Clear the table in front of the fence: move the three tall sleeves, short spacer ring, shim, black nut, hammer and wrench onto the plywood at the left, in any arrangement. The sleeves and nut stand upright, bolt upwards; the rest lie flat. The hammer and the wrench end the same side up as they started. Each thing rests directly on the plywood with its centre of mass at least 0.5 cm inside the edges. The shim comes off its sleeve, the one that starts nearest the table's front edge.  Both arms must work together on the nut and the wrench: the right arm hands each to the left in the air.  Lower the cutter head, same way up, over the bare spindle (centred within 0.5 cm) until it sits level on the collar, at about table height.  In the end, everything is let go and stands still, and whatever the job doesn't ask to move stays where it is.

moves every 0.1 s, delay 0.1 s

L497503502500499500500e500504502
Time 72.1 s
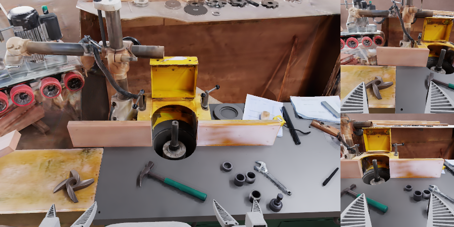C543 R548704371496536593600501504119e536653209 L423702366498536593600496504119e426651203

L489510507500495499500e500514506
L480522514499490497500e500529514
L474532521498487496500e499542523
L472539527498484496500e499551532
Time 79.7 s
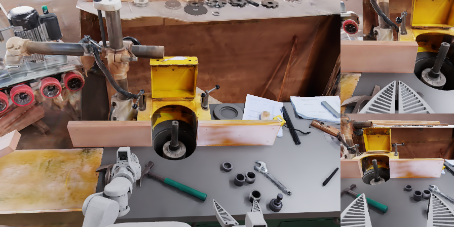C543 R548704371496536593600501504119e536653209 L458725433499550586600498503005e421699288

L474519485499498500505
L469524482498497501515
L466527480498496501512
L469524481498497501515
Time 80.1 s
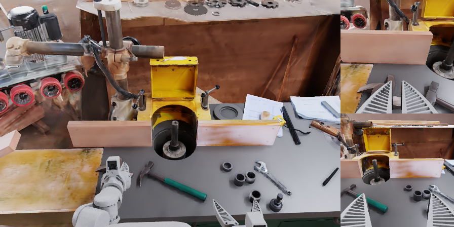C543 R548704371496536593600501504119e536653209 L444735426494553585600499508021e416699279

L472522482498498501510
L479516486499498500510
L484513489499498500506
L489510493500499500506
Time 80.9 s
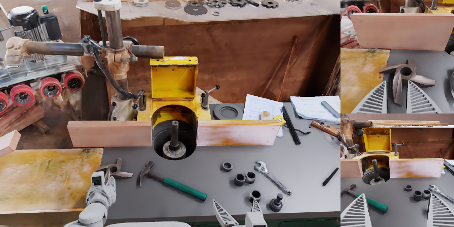C543 R548704371496536593600501504119e536653209 L432744418490555583599501512038e411697269

hold
L501498501
L501498501
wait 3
L499504505
L497510509500499500500
L497516512
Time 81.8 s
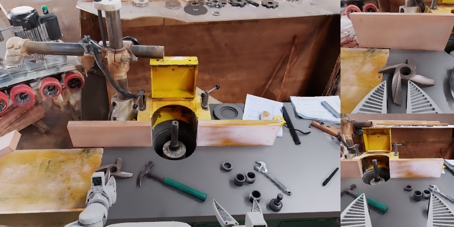C543 R548704371496536593600501504119e536653209 L432746420490555583599500512038e411697270

L499518513
L499515512
L499512511
L499506510
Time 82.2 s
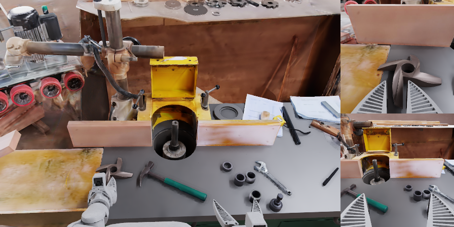C543 R548704371496536593600501504119e536653209 L431753424489555583599500512038e411698273

L499502509
L500499506500500500462
L500499503500500500462
L500500501500500500479
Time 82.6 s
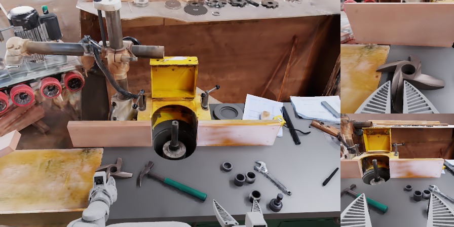C543 R548704371496536593600501504119e536653209 L431753426490555583599500512022e411698275

L500500501500500500479
L500500501500500500479
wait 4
L500493500
L500485500
L505471500
L509459502502501499490
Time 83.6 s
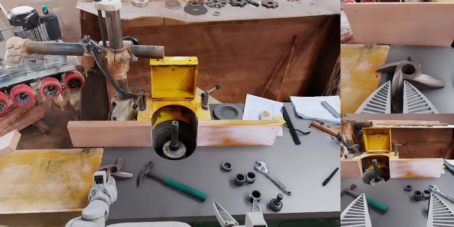C543 R548704371496536593600501504119e536653209 L431751425490556582599501512022e411698276

L527456502503505499490
L540458501503508499490
L551462508503510498490
L552464517503509499490
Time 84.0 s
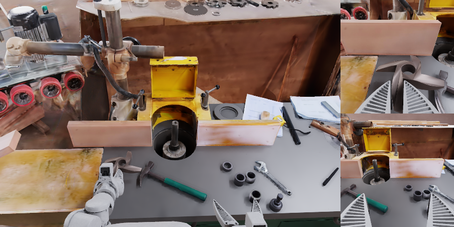C543 R548704371496536593600501504119e536653209 L446736425499555584600500502022e413698280

L553465523504509499490
L551465527504509498490
L546469526503509499490
L545470525503509499490
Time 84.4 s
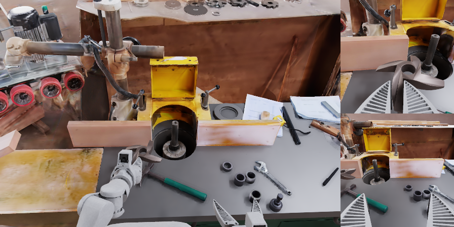C543 R548704371496536593600501504119e536653209 L467726434511552584599499488022e417698293

L537473523503507499490
L532476521503506498490
L527479517502505498490
L524481514502504499490
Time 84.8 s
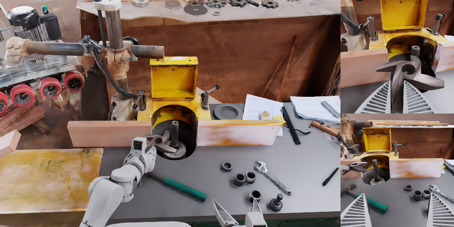C543 R548704371496536593600501504119e536653209 L480719442519551584598498479022e419695304

L517485511502503499490
L512488508e498495512
L505491505
L501492504
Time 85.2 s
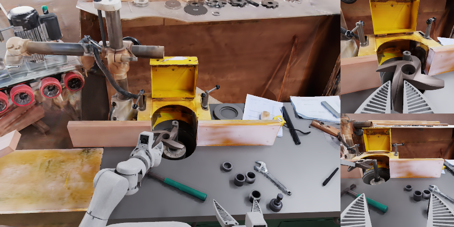C543 R548704371496536593600501504119e536653209 L485717444522551583597497476022e420694309

L498492504
L499493503
L500493503
L500493503
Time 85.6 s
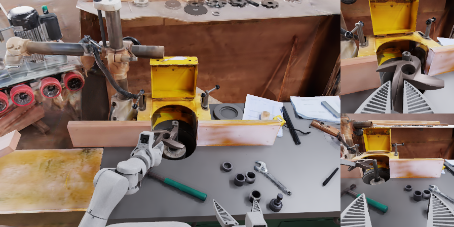C543 R548704371496536593600501504119e536653209 L485717444522550584597498476022e420693309

L500494502
L500496501
L500497501
hold
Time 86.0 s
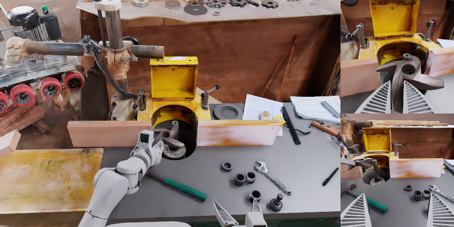C543 R548704371496536593600501504119e536653209 L485715445522549584597497476022e420693310

hold
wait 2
L503501507498501502490
L505501514496501503490
L510502525495501504490
